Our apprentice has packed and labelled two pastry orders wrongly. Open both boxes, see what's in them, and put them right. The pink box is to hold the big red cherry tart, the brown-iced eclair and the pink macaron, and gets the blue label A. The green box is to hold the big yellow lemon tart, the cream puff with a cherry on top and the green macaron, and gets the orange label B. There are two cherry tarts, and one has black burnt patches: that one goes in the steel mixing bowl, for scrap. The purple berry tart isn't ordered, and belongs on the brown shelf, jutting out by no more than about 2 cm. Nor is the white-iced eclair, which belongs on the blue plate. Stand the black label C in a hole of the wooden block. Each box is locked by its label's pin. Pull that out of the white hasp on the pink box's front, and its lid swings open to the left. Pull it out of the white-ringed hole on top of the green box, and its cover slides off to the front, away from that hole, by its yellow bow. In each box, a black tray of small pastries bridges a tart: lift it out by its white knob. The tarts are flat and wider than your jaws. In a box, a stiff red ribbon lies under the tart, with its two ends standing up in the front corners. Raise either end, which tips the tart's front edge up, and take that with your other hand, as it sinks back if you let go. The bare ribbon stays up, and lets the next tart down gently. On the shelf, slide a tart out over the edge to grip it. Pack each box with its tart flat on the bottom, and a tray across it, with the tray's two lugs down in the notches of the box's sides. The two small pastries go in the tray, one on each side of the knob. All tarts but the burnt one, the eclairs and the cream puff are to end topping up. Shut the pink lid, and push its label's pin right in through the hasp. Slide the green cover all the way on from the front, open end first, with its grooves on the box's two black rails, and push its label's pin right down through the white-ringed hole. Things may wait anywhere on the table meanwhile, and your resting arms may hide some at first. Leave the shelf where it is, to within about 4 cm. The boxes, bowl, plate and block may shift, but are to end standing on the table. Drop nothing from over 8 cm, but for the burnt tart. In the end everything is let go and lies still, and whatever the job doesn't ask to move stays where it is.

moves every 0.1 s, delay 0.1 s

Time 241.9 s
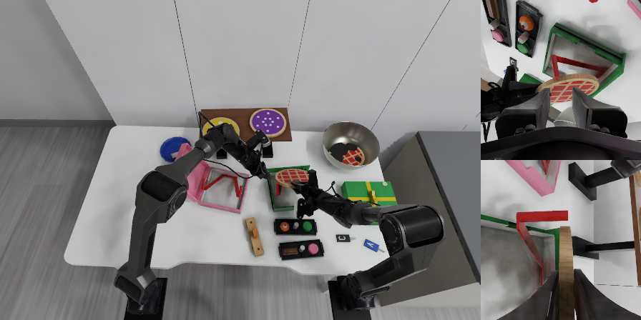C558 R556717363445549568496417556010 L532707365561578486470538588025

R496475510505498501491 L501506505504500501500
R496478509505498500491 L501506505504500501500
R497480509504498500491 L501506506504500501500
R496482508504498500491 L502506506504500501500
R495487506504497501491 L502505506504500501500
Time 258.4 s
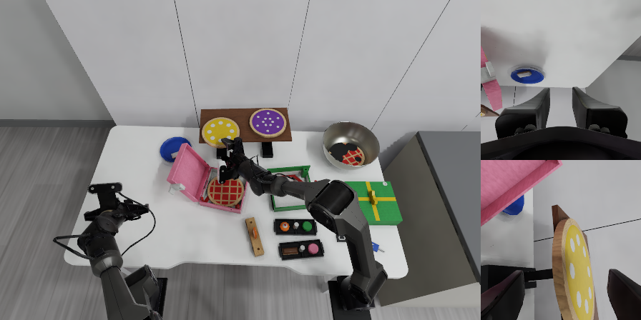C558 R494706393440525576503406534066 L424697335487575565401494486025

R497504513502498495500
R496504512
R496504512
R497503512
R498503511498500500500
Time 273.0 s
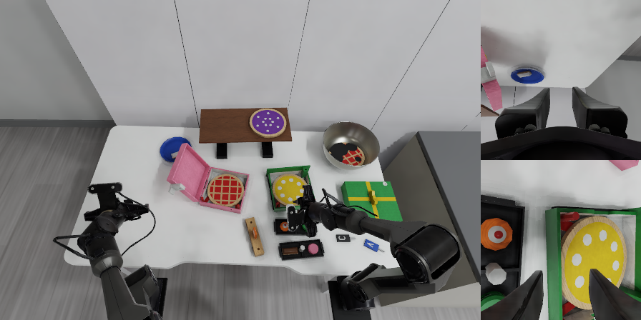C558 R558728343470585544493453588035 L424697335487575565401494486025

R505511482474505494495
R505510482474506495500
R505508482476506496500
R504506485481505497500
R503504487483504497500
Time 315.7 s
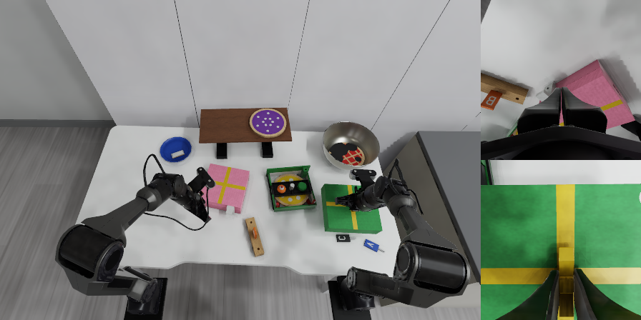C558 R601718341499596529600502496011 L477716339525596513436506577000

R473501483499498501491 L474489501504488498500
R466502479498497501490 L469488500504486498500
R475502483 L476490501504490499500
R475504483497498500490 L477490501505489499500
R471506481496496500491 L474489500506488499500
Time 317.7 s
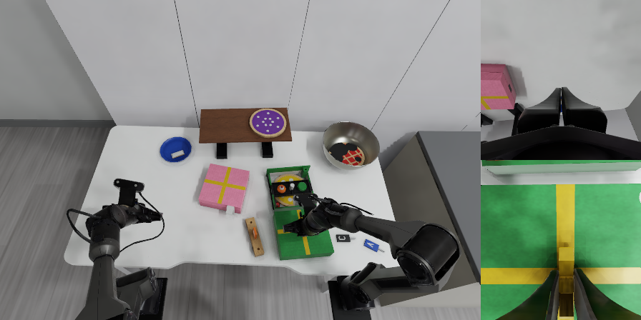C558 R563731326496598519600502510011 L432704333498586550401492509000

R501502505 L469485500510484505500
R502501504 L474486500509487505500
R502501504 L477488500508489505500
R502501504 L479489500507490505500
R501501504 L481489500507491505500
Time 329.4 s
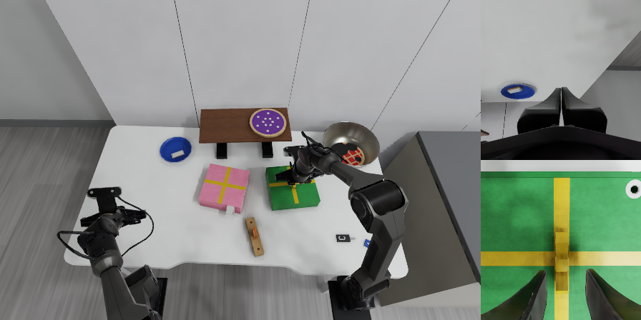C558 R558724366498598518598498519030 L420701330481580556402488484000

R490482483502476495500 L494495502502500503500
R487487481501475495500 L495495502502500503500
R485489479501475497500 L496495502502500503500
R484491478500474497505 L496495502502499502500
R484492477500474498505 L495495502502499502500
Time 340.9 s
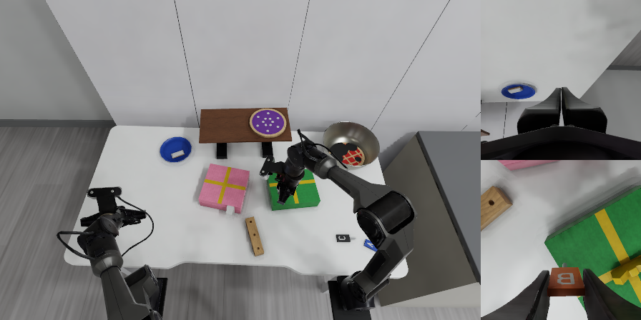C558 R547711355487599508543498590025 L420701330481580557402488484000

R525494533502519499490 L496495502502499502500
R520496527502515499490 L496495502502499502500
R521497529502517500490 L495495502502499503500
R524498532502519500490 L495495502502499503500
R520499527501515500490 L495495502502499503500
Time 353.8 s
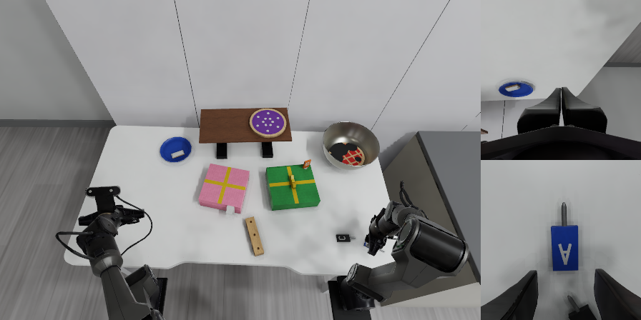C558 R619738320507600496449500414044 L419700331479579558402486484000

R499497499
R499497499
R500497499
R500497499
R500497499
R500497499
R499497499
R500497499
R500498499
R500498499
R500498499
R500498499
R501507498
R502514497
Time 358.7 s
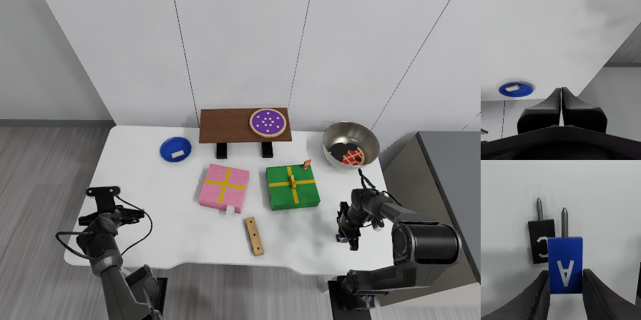C558 R591734321504598480501480402025 L419700331479579557402486484000

R470497497493485502490
R470497497494485502490
R466497498495483502490
R473497498495486501490
R470497497496485501490
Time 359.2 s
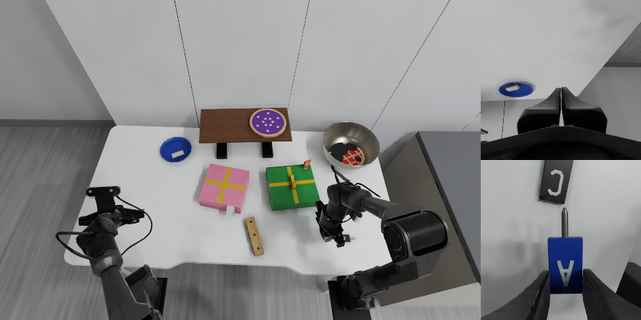C558 R576732321507597476528475407025 L419700331479579557402486484000

R466497497496483501490
R472498497496486501490
R470498497497485501490
R465498497498482500490
R471498497498485500490
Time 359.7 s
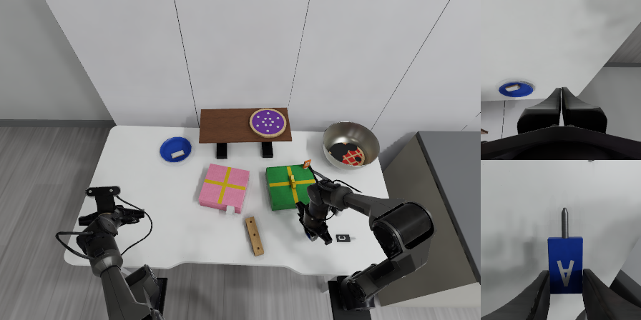C558 R565732321511597477547475415025 L419700331479579557402486484000

R469498499499484500490
R466498499500481499490
R474498499500485499490
R473499499501485499490
R470499500502483499490
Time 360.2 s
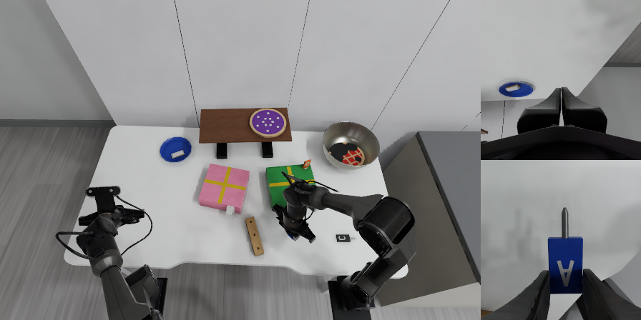C558 R550731321514597482566477428025 L419700331479579557402486484000

R473499500502484499490
R470499500503484499490
R466500500504483500490
R469500500504485500490
R467500501504485500490
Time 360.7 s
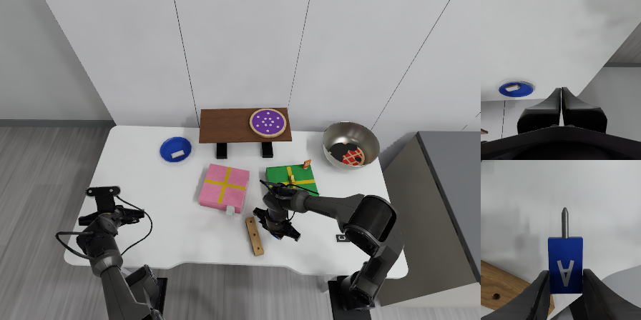C558 R537731321515598490579482442025 L419700331479579557402486484000

R464501502505485501490
R465501502505485501490
R464502502505486501490
R461503503505486502490
R458504503506486503490
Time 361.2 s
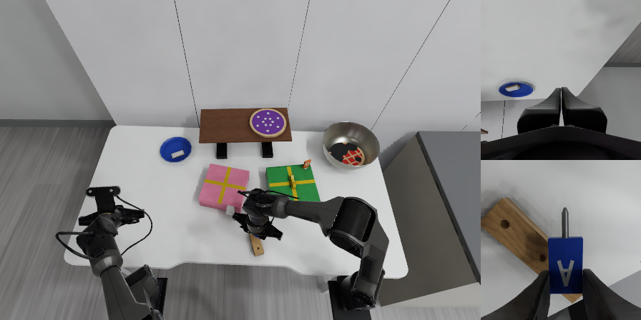C558 R522732321513599499589488457025 L419700331479579557402486484000

R470503503504489502490
R469505505504491503490
R464507506504492504490
R460508507504492505490
R468506505503493504490
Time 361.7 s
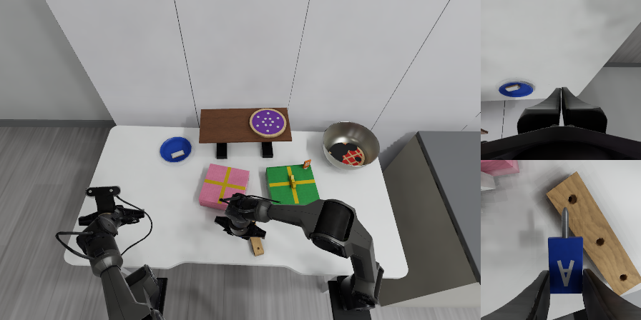C558 R507735322508600505595494468025 L419700331479579557402486484000

R473507507503493503490
R477508509503494503490
R479508509503495503490
R482507508502496503490
R485506507502496503490
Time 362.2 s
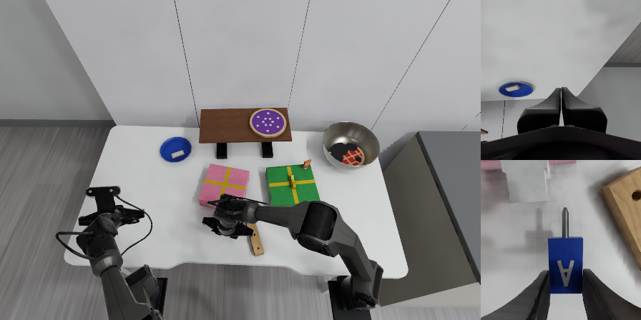C558 R500738324504600508596498473025 L419700331479579557402486484000

R489504505502497502490
R492504506502498501490
R495505507
R496506508
R497506508
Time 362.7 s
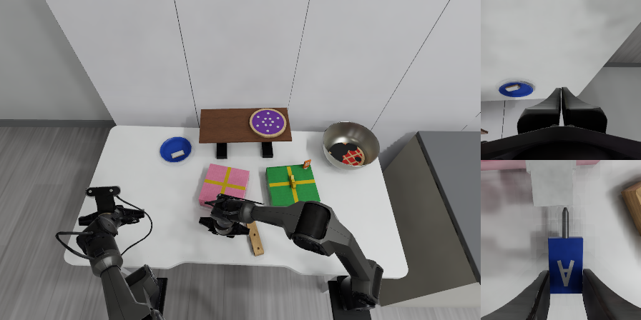C558 R498740325503600508597499475025 L419700331479579557402486484000

R497505508
R498503507
R498501507
R498500506
R498500506
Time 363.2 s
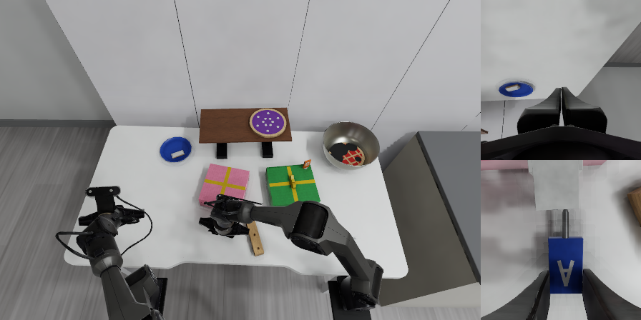C558 R497741326503600508597499476025 L419700331479579557402486484000

R498500506
R498500506
R498500505
R498500505
R499500504
R499500504
R499500504
R499500504
R499500503
R499500503
R499500503
R499500503
R499500503
R499500503
R499500502
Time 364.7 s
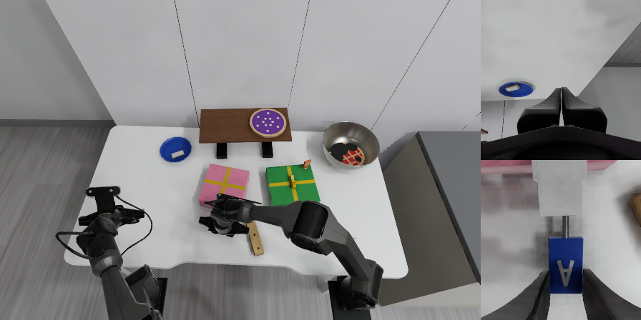C558 R497741327503600509597500476025 L419700331479579557402486484000

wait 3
R500500502
R501501504500499501490
R501501506
R502501507
R502501503
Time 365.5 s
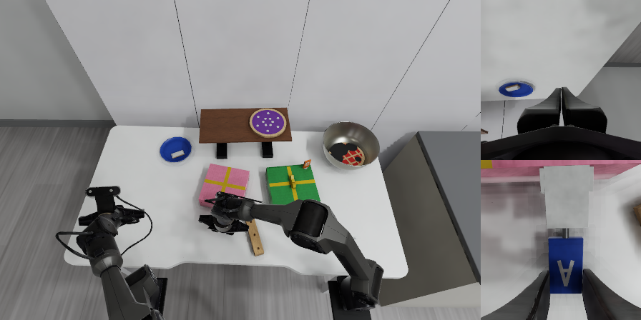C558 R497741329501599510597501477025 L419700331479579557402486484000

hold
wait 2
R500501501
R500502503
R501501507
R501500509
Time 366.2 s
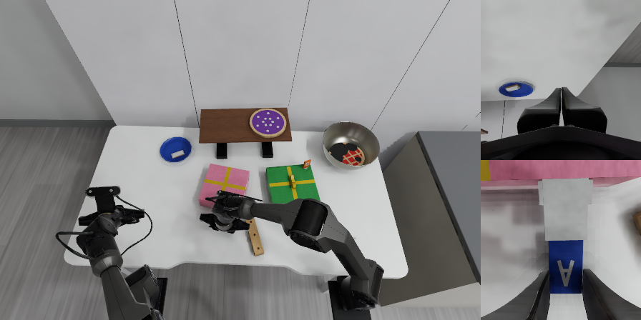C558 R498742331502599510597501477025 L419700331479579557402486484000

R502499510
R502499509
R503500507500500500490
R502499507
R502499507
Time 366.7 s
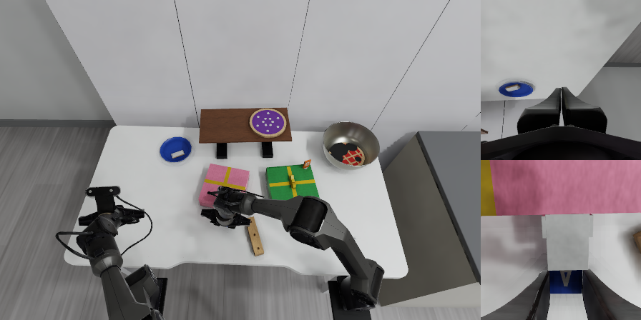C558 R498742335501599510597501478025 L419700331479579557402486484000

R502499508
R502499505
R501499502
hold
hold
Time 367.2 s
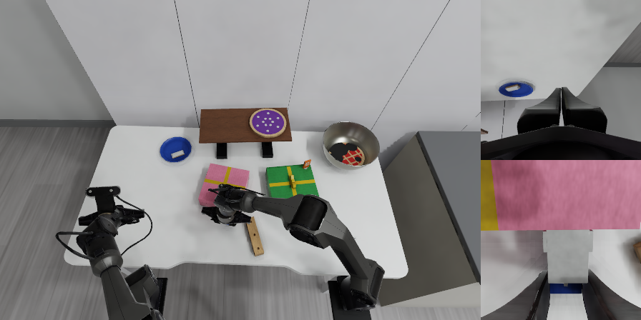C558 R498742336501599510597502478025 L419700331479579557402486484000

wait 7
R501499500500500500520
R501499500500500500520
R501500500500500500515
hold
R499500497
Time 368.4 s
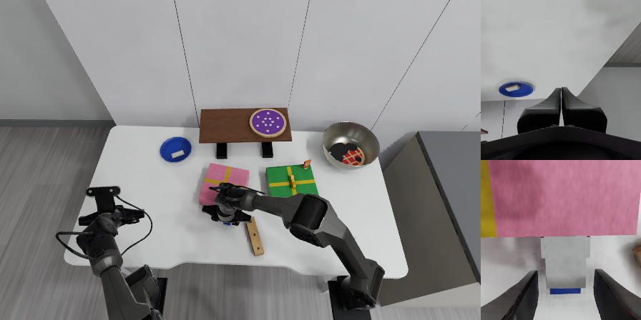C558 R499742337501599510597502477043 L419700331479579557402486484000

R499499497
R499500497
R499485495
R499470494
R506464491501494497500
R512465489501489495500
R520477490501483493500
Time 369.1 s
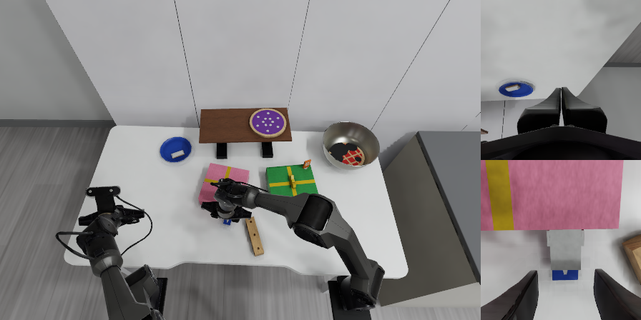C558 R500732337501599511598501480043 L419700331479579557402486484000

R525487491501479492500
R529495490500477491500
R531498489499476490500
R532498490499475491500
R532498492499475492500
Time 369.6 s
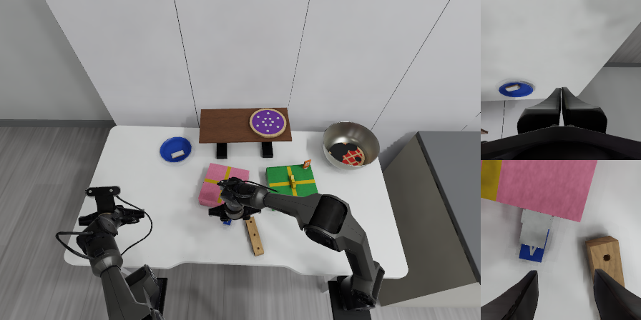C558 R511728334507599512599491514043 L419700331479579557402486484000

R536500493499476491500
R537501493498476491500
R541502492497476491500
R543502492496476491500
R544502493496477491500
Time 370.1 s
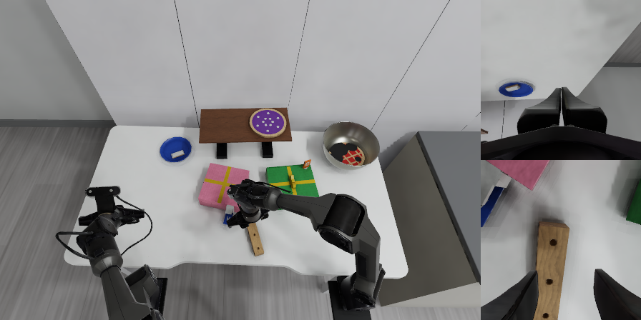C558 R528728331516598509587481545043 L419700331479579557402486484000

R544503493496477491500
R530503495497484494500
R531503495497484494500
R535504495496483493500
R530504496496485494500
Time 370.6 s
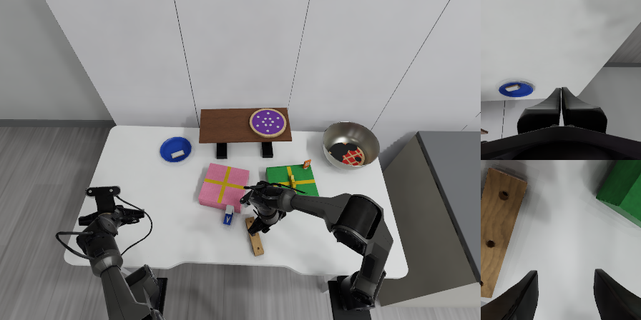C558 R540729330522597508574478563043 L419700331479579557402486484000

R533504495496484494500
R537504494495483493500
R533504495496485494500
R535505495495485494500
R538505495494483494500
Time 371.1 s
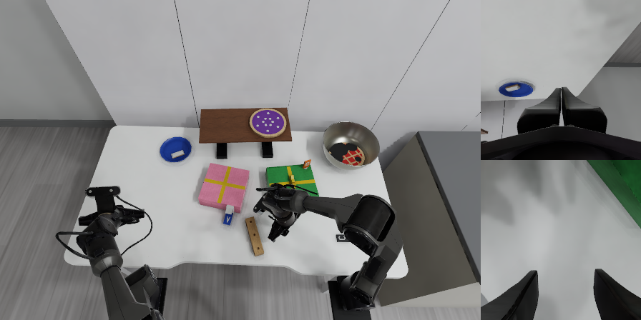C558 R555730329529595505557478580043 L419700331479579557402486484000

R533505495495485495500
R535505495495484494500
R538506495494483494500
R533505495494485494500
R535506495494485494500
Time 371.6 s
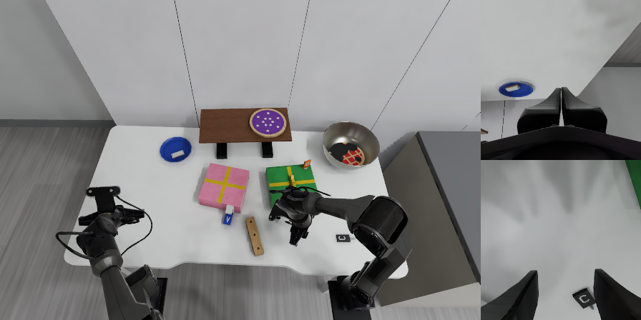C558 R570731327536593503538482591043 L419700331479579557402486484000

R538506494493483494500
R532505495494486495500
R533506494493485494500
R532507495493485494500
R532507494493485495500
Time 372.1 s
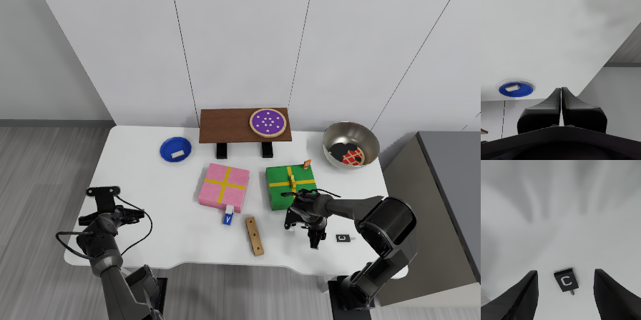C558 R582733326542591502521489597043 L419700331479579557402486484000

R527506495493487496500
R522506495494489496500
R519506495495491497500
R516506495495492497500
R513505494496493497500
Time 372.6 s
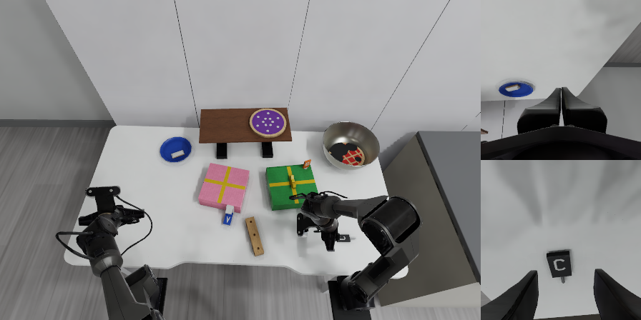C558 R590735326545589501508495600043 L419700331479579557402486484000

R512505494496494497500
R512505494496495497500
R511505494496495497500
R506504494497496499500
R502503493498497500500
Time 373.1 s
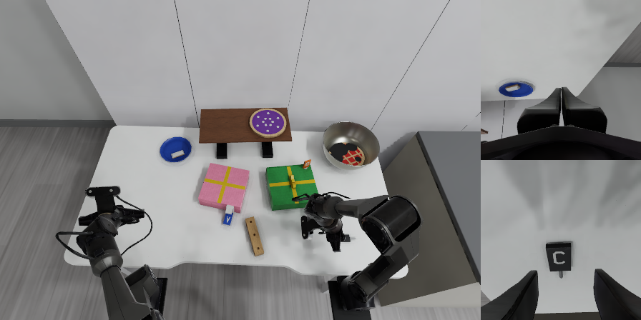C558 R594736326547588500502498600043 L419700331479579557402486484000

R501502494
R501502494
R501502494
R501502494
R501502495
R501502495
R501502494
R501502494
R501502494
R501502495
R501502495
R501501496
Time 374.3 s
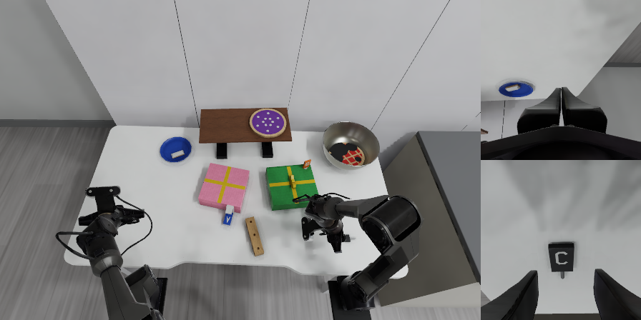C558 R594736325547588500502499600043 L419700331479579557402486484000

R501501496
R501501496
R501501497
R500501497
R500501497
R500501497
R500501497
R500501497
R500500497
R500500498
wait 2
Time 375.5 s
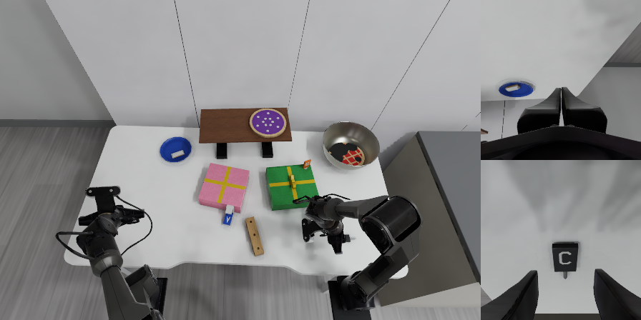C558 R594736324547588500501500600043 L419700331479579557402486484000

hold
R505508500
R509514500500501499500
R511517501
R511516501
R509514501
R507511501
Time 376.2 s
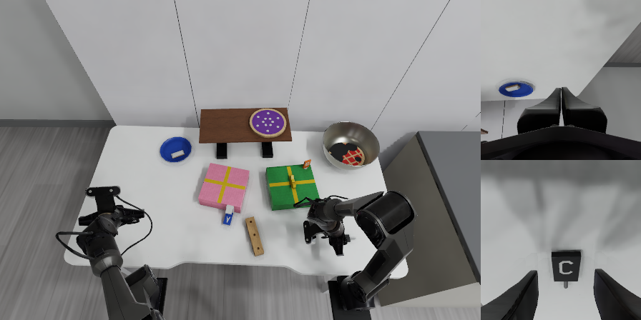C558 R597742324547588500501499600043 L419700331479579557402486484000

R507510500
R507509500
R507510500
R506507500
R503504499499500500500
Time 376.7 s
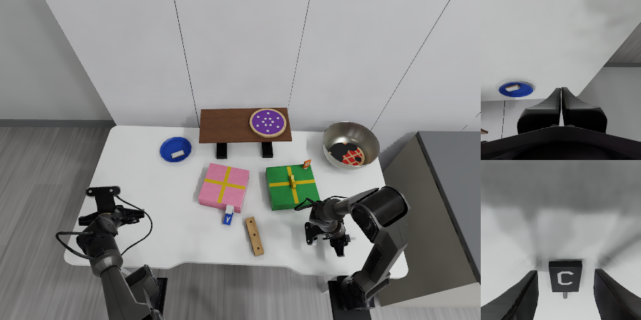C558 R598745324547588500501499600043 L419700331479579557402486484000

R500501499499499500500
hold
hold
R501501499499500500460
R501501499499500500460
R500501499500500500472
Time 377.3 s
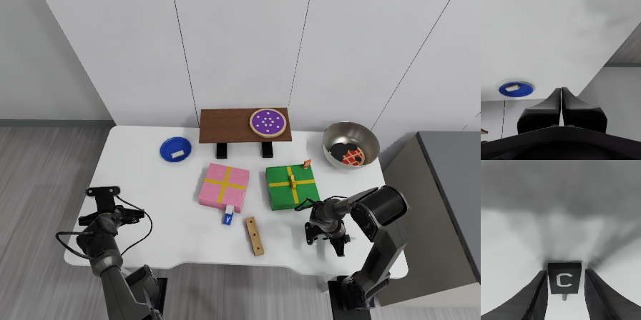C558 R598745324547588501500499600025 L419700331479579557402486484000

R500501499500500500476
R500501499500500500476
R501501499500500500476
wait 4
R498489502
R496476505502500501490
R489473504506501506490
R481476503511503511490
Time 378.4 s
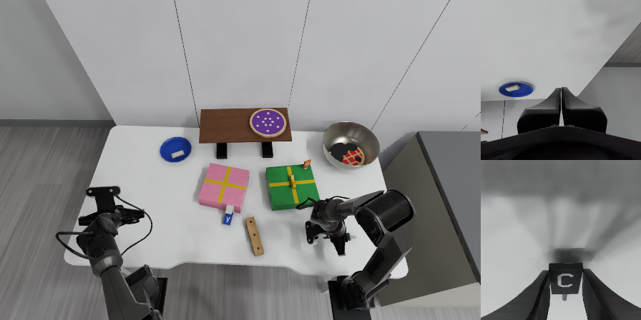C558 R597740325544590504500496600025 L419700331479579557402486484000

R475483504514503515490
R473488504514502516490
R470491505514502518490
R468491507514502519490
R466491508514501520490
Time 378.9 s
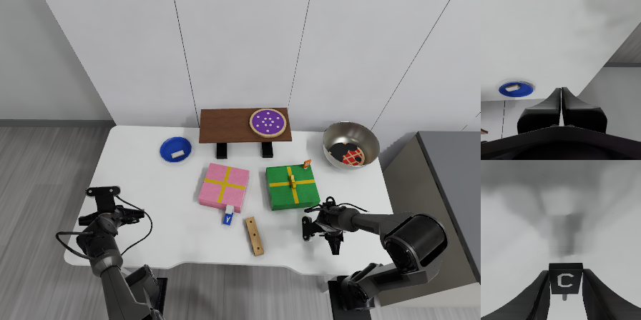C558 R586735327523595522504476597025 L419700331479579557402486484000

R465490509514499520490
R464490508512499521490
R463489509512498522490
R462489508511498522490
R460488507509499523490
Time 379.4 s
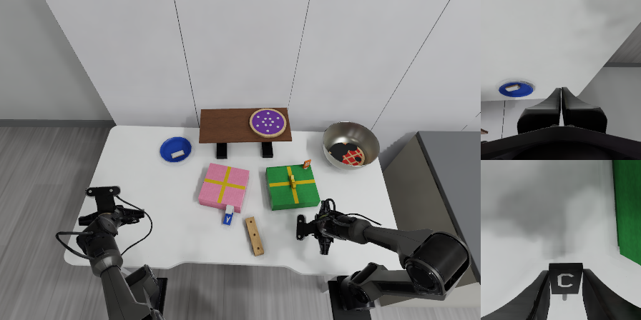C558 R573732330496592538511463592025 L419700331479579557402486484000

R460489507507499523490
R461490508506499523490
R459489507504499524490
R457487507503498524490
R456486508502498525490
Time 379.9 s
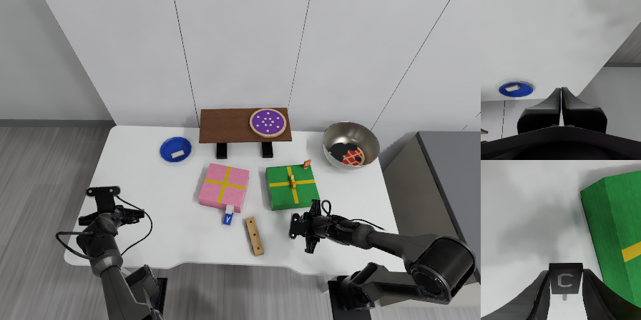C558 R556728333464581546522460589025 L419700331479579557402486484000

R455484508500497525490
R469488505499497517490
R470489504498497516490
R467489506497497518490
R461487507496497522490
